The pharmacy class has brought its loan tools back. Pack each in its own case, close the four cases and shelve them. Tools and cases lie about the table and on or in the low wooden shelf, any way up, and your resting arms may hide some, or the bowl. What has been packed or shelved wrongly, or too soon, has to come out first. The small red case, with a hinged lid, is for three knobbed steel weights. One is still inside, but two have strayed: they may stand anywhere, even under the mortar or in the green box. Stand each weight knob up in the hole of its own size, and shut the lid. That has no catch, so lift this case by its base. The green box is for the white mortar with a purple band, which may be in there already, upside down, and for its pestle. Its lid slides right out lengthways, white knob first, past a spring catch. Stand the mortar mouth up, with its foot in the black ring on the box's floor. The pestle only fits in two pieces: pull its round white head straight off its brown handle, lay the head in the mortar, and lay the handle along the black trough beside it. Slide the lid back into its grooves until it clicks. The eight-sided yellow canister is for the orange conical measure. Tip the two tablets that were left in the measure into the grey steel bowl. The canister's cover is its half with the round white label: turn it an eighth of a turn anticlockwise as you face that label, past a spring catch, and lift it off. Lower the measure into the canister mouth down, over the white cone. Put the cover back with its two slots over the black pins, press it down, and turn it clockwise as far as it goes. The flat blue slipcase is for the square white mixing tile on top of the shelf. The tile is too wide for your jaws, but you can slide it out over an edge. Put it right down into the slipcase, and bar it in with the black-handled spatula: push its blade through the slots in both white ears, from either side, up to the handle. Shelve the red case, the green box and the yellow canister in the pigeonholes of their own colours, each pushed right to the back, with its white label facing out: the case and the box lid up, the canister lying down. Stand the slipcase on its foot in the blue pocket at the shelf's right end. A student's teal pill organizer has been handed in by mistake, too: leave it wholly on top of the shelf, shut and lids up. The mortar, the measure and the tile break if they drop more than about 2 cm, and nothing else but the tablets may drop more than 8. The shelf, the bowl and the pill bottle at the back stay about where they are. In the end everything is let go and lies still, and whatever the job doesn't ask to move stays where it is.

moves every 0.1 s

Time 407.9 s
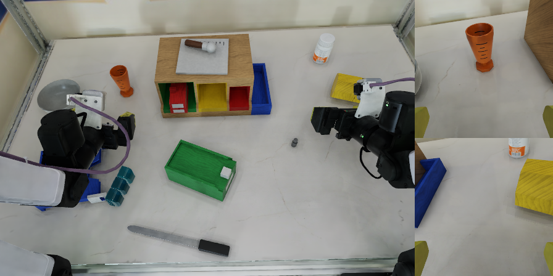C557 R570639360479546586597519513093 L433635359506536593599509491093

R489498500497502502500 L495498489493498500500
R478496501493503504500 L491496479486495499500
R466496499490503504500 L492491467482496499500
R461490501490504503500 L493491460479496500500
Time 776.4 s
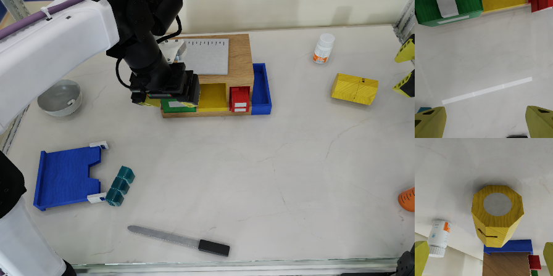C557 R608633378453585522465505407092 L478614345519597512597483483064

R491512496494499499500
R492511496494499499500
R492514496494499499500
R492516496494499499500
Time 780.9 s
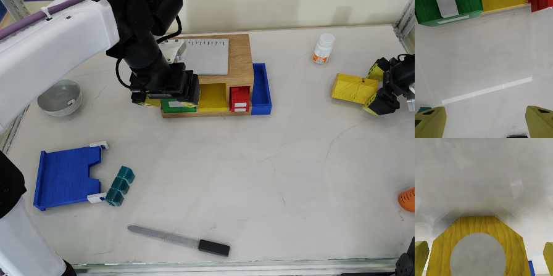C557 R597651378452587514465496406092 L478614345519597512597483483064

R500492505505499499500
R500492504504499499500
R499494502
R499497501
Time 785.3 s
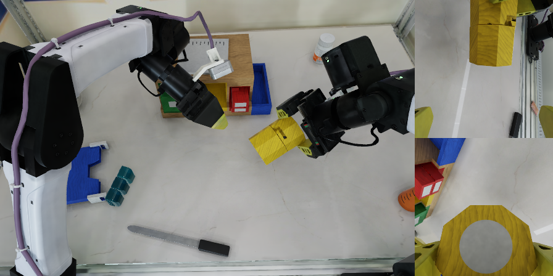C557 R537628337459584534553553434064 L502622339571559462514435426087

R490485512515499500490 L517498496500504481500
R493486513513500500490 L516497496500503484500
R493486513513500501490 L516497497500502487500
R494486514513501501490 L515497497499502490500
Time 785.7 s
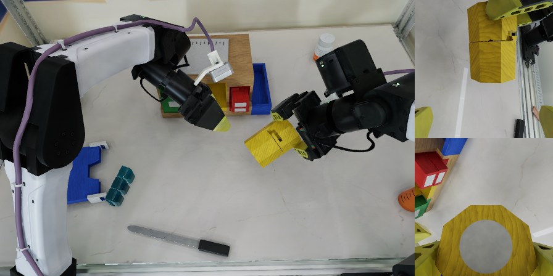C557 R534628336458583536556555438064 L504623339576553461507435425087

R493486513513500501490 L516499494498501492500
R495486514512501501490 L514498494498501493500
R497486516511502501490 L513498493497501494500
R499487517511503501490 L513495494497501494500
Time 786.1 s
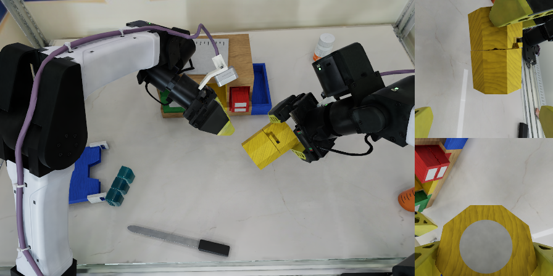C557 R533627335458583537557556440064 L506625338576552461505435424087

R499488517510503501490 L513496493497500494500
R499488517510502501490 L511496493497500494500
R499488516510502502490 L509494494497500494500
R498488515509502502490 L508489497498500494500
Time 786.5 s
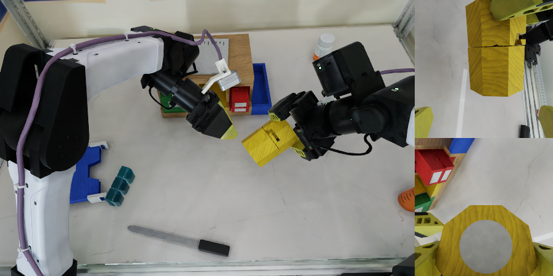C557 R533627336458582539557557441064 L507627337576552460505435424087

R498490512508502502490 L507488497498500494500
R499493509505501501490 L507488497497500494500
R499496505 L507488497497500494500
R499499502 L506489497498500495500
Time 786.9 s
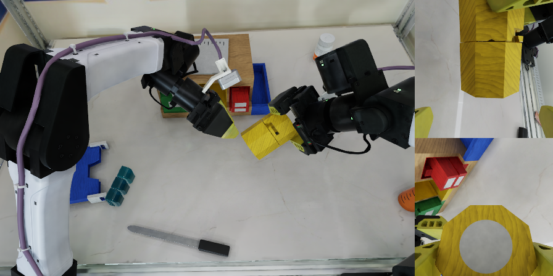C557 R533624339458579545555562444064 L508626337577549460503434425087

L505492498499500496500
L503494499
L501496499
L499497500
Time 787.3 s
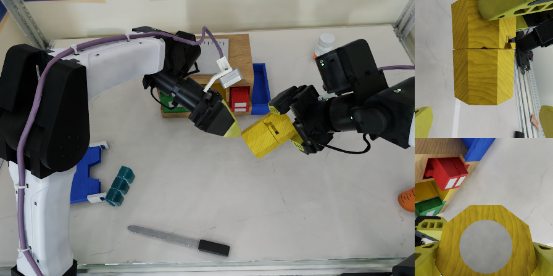C557 R533624339458579545555562444064 L510624336579546459501433426087

L499498500
L499498499
L499498499
L499498499
L499498500
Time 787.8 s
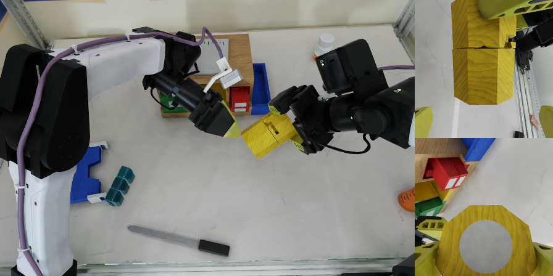C557 R533624339458579545555562444064 L509625336579546459502432426087

L499497500
L499498500
L499498500
hold
hold
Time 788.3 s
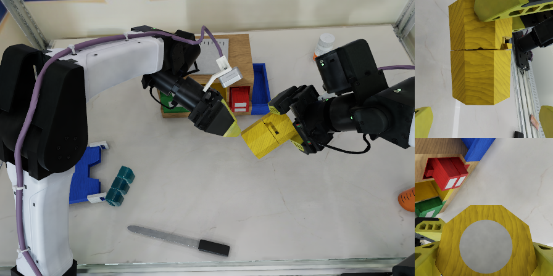C557 R533624339458579545555562444064 L509624336579546459501433426087

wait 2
L506506500500500500500
L514510498499500499500
L518513496
L520513494
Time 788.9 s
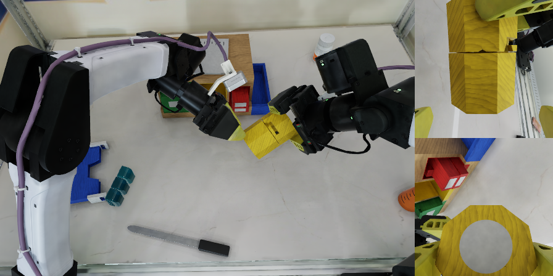C557 R533624339458579545555562444064 L512626335579546459501433426087

L517511497499500498500
L514509499
L511506500
L511506499
